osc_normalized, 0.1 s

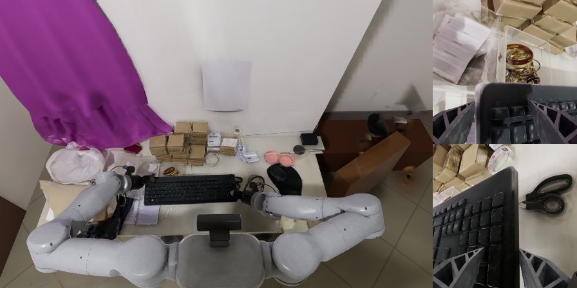R 353 -83 110, 50 55 -67, 3 -79 -62, 33. L 415 319 114, 42 -43 -79, 2 -87 49, 52. Camera -134 13 1246, 56 -1 -83, -2 -100 0

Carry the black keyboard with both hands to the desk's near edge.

[-0.052, -0.076, -0.015, 0.005, -0.002, -0.005, 0.57, -0.043, -0.074, -0.008, 0.004, 0.002, -0.004, 0.19]
